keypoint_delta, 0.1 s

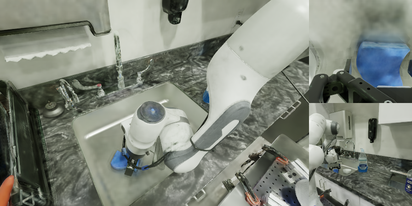R -45 617 274, -17 98 8, -21 4 -98, 88. Camera 492, 5 70 71, 100 -8 0

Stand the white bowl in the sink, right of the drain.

R510460508503500497504500506
